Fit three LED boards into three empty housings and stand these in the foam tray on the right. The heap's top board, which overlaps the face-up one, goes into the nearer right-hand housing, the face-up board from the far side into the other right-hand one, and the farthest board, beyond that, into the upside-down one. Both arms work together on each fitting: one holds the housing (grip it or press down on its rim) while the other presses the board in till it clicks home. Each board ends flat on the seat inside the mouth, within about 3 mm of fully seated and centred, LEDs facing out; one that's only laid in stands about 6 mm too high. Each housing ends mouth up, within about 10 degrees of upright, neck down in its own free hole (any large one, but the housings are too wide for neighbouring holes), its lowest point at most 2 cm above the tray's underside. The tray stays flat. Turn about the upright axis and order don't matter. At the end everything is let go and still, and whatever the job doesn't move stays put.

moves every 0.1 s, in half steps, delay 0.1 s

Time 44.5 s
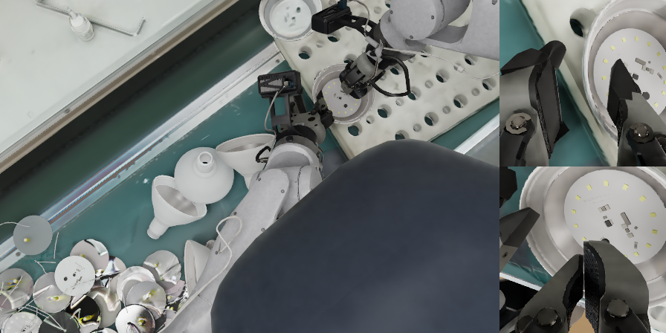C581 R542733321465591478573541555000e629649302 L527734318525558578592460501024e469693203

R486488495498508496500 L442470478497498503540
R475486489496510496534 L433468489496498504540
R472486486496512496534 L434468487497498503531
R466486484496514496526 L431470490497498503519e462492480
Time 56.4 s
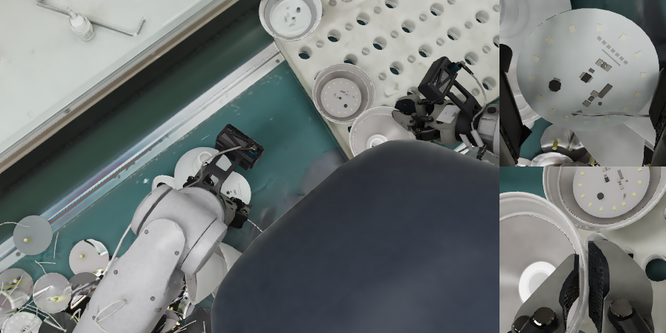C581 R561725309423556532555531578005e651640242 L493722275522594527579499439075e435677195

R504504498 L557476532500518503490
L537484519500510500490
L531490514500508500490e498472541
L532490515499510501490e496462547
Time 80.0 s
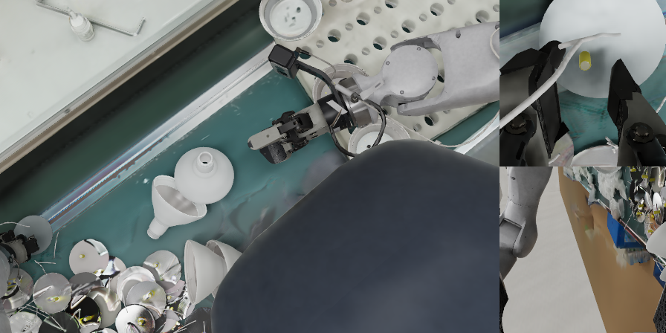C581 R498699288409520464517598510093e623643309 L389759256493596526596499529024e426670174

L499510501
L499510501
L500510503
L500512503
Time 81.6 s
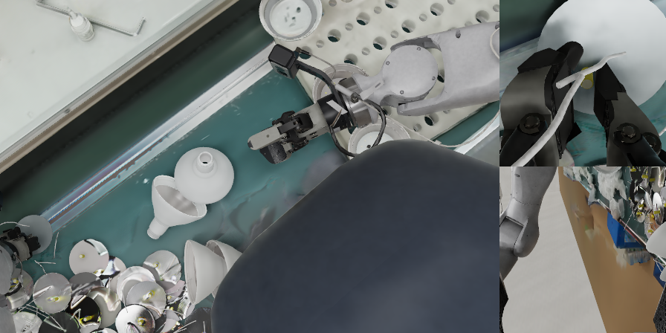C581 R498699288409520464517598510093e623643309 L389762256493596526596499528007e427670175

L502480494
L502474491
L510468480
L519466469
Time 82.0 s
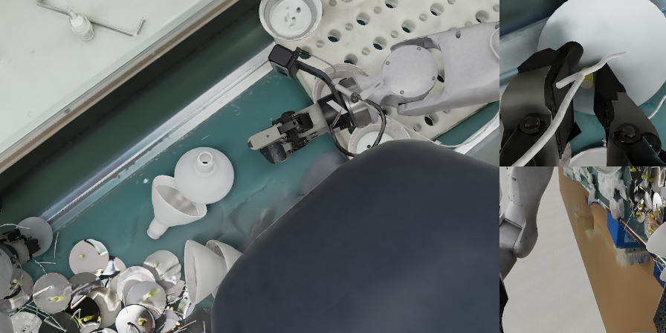C581 R498699288409520464517598510093e623643309 L391758254493596526596499528007e426669170

L527464460
L534462458
L542462473504500490494
L550462488507498483494
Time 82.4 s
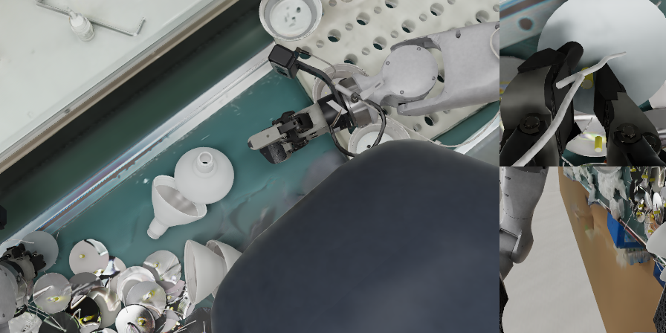C581 R498699288409520464517598510093e623643309 L399751247496596527596496529007e425665161

L553464507510496477495
L556468518512498471494
L555466525515498471494
L552466522514496472494e512514489
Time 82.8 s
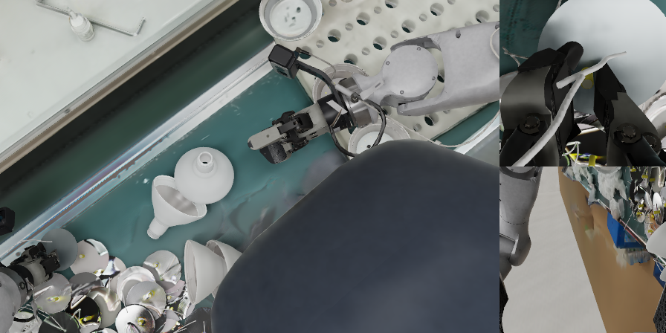C581 R498699288409520464517598510093e623643309 L411744250514593535592474530007e426663156

L554468524514496472494e514518491
L561468527515496468494
L560468526514496469494
L558468528515496471494
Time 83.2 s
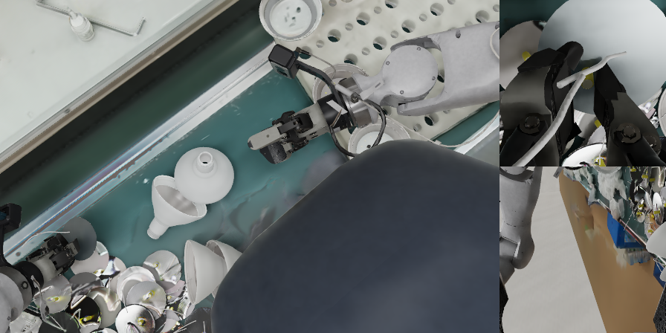C581 R498699288409520464517598510093e623643309 L423737255532584544583452529007e428666155

L560468526515496471494
L560468526514496469494
L560466526514498469494
L560466526516498469494
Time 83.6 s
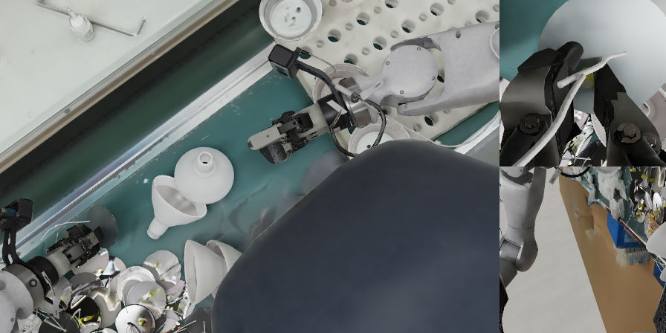C581 R498699288409520464517598510093e623643309 L435731260548570553569433525007e430668154

L558468525515496471495
L558470525514496469494
L560466526514496469495e530536502
L560468526514496469495e534538504
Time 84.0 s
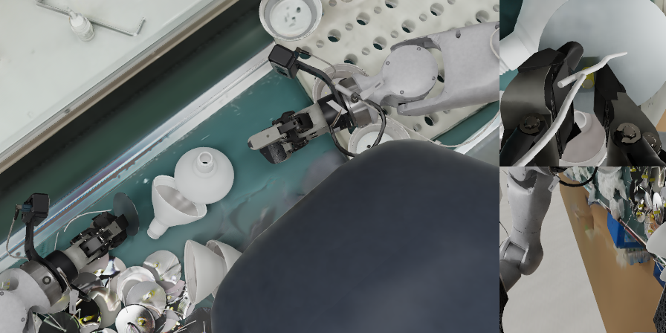C581 R498699288409520464517598510093e623643309 L448725265560552561552417519007e434673154

L560466526515496468494
L558466525516496469494
L557468526515496471494
L558468525514496469494
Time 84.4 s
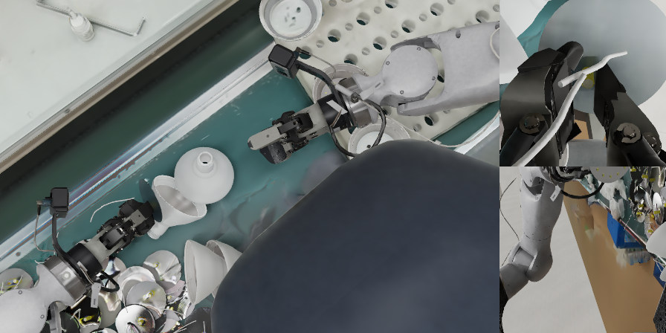C581 R498699288409520464517598510093e623643309 L460718270568531567532406511007e441680155

L558466525515496468495
L560468523514496469495
L558468525514496469495
L561466525515496468494
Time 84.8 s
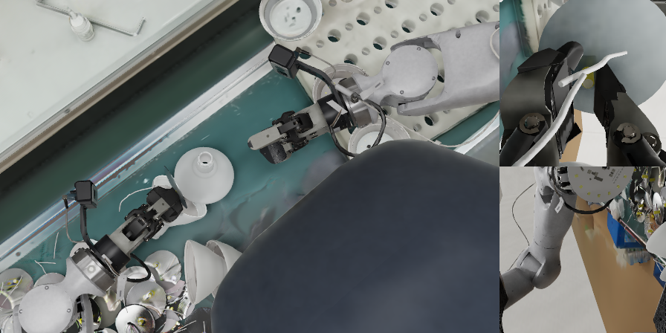C581 R498699288409520464517598510093e623643309 L472711275570508571510401502007e448686157

L561470525514496469495e555536516
L555474522512498471495e554534518
L532480515509498481495
L526486515505498488495
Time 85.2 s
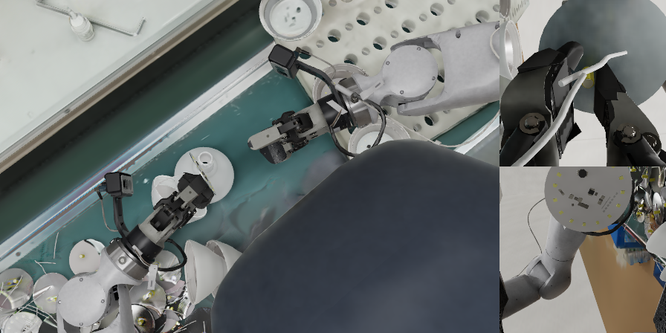C581 R498699288409520464517598510093e623643309 L482706279569490572491401494007e457691160

L529488515506498490494
L531488514506498490495
L522492511504498490495
L516492509502500494495
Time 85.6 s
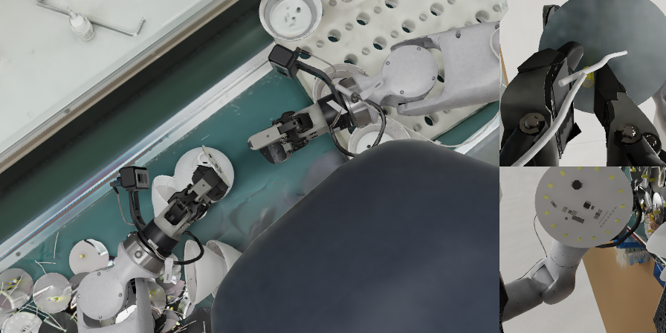C581 R498699288409520464517598510093e623643309 L488704281567483572485402490007e460693161

L513496509
L510496509
L510496509501500499495
L509496508
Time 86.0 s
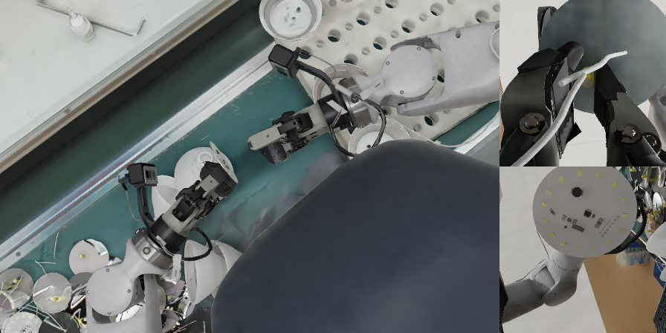C581 R498699288409520464517598510093e623643309 L490703282567481572483402490007e462694162

L509498508
L509498508
L507496507
L503496505
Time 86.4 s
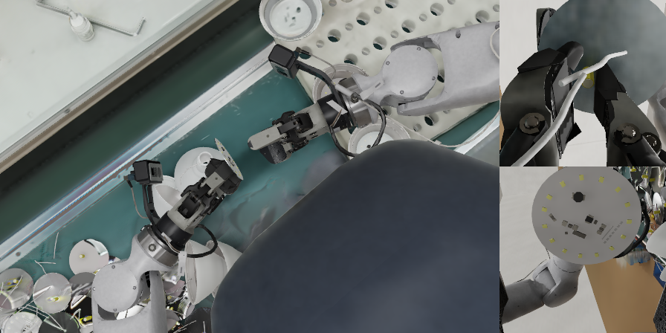C581 R498699288409520464517598510093e622643309 L492704283566481572483402490007e463694163

L500496503
L500496503
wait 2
R488504495
R475506492
R471508488499498501500
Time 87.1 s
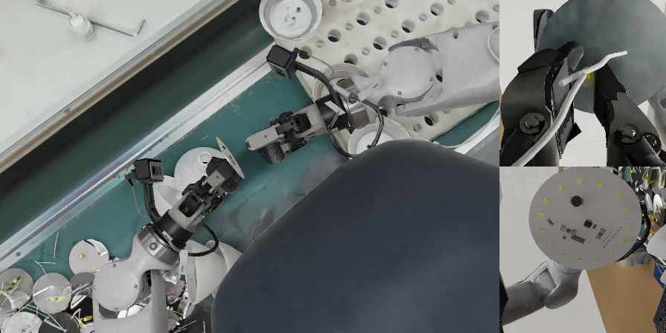C581 R496699287409520464517598510093e621644310 L492703284567481572483402490007e463695164

R472508489
R478508491
R483504493
R486504495
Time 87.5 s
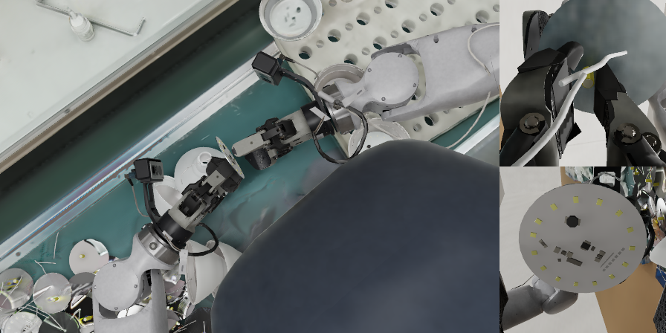C581 R491701285409519463516598510093e616646313 L492703284567481572483402489007e463695164

R487504497
R488504495
R488502495
R488502495
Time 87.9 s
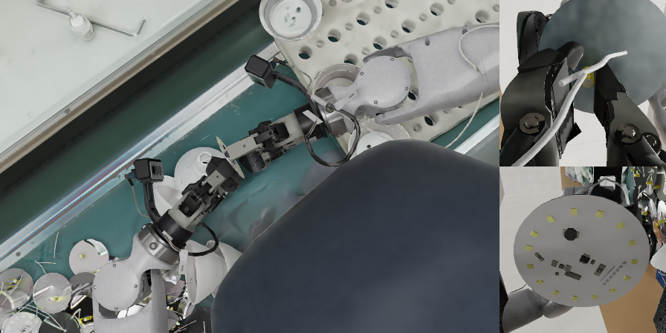C581 R489701284409519463516598510093e614647314 L492703284567481572483402489007e463695164

R491502498
R496502499500500500473
R499502501500500500473
R499502501500500500482
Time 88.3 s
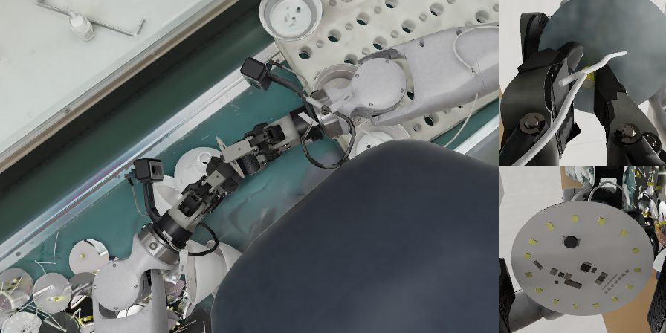C581 R488701284409519463516598510077e613648314 L492703284566481572483402490007e463695164

R499502501500500500490
R501502501500500500490
R501500501500500500490
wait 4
L500500500501500499540
L500500500501500499540
L499502501500500500535
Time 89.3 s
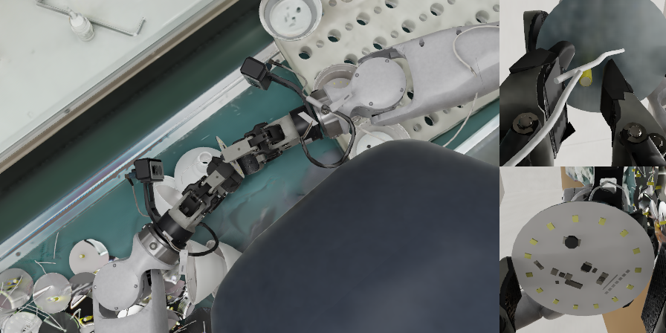C581 R488702284409519463517598510077e613648314 L492702284566480572483402489035e463695164

R498498496 L499504499499500499516
L499502499500498500505
hold
hold
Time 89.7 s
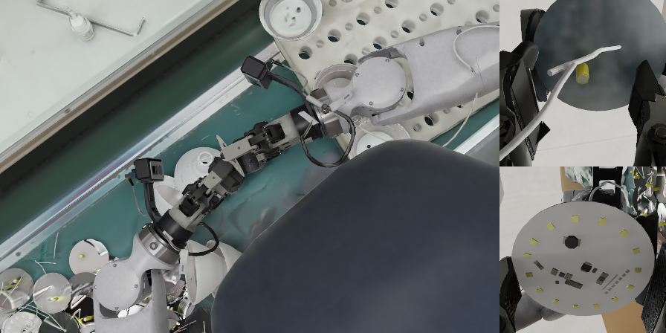C581 R488702284409519463516598510077e613647314 L492703284566480572483402489050e463695164

hold
R511496502 L494504495
R523494507 L489504488
R534490516504498498490 L484508485500500506500
R540488522507498498490 L481510486502500510500
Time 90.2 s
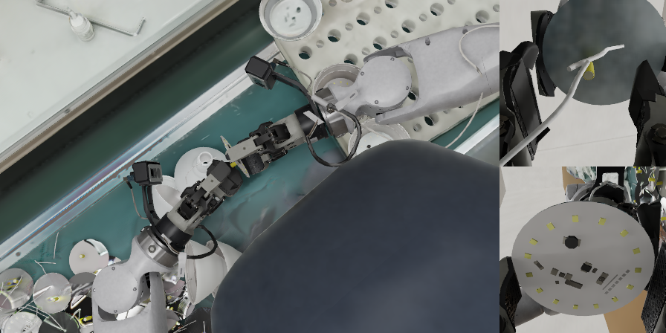C581 R492700284410519461516598510077e616646313 L491704282567481572484402489050e462694163

R529480515515492495490 L483512493506502521500
R517478507524486491490 L486516498509502529500
R506466502528480493490 L485514502512502535500
R503466500529478491490 L486516504511502536500
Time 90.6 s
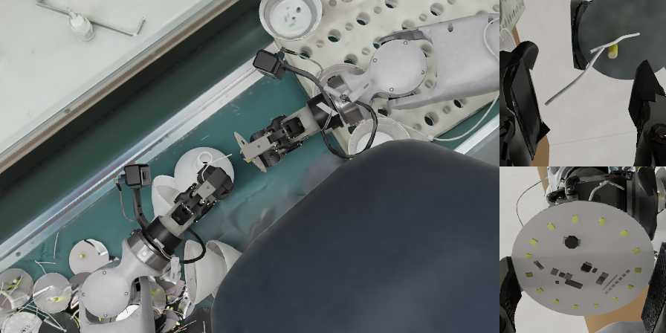C581 R496697284416530455520595526077e620642311 L488708281571490570503401483050e459693162

R499462499531478492490 L486514507511502536500
R497462497529478494490 L488514505512502535500
R498464496529478494490 L488514505512502535500
R498466496529478491490 L489514504511504536500
